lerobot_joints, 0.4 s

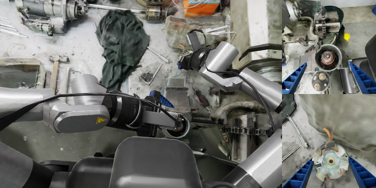R joints 94 -153 -93 -98 103 -49 125, 489 -178 54, 37 17 -91, 42 -91 0, 76. L joints 33 149 71 -136 -18 -22 -47, 194 -80 292, -6 -73 -68, -100 9 -1, 100. Camera 148 -2 983, 19 1 -98, 8 -100 0
{"right_j1.pos": 94.4, "right_j2.pos": -152.9, "right_j3.pos": -92.9, "right_j4.pos": -97.8, "right_j5.pos": 103.5, "right_j6.pos": -48.9, "right_j7.pos": 124.7, "right_grip.pos": 75, "left_j1.pos": 33.0, "left_j2.pos": 148.9, "left_j3.pos": 70.7, "left_j4.pos": -136.0, "left_j5.pos": -18.0, "left_j6.pos": -21.7, "left_j7.pos": -46.7, "left_grip.pos": 99}

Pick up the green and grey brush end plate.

{"right_j1.pos": 92.3, "right_j2.pos": -151.4, "right_j3.pos": -94.1, "right_j4.pos": -98.9, "right_j5.pos": 101.2, "right_j6.pos": -50.9, "right_j7.pos": 123.7, "right_grip.pos": 34, "left_j1.pos": 33.0, "left_j2.pos": 148.9, "left_j3.pos": 70.7, "left_j4.pos": -136.0, "left_j5.pos": -18.0, "left_j6.pos": -21.7, "left_j7.pos": -46.7, "left_grip.pos": 100}
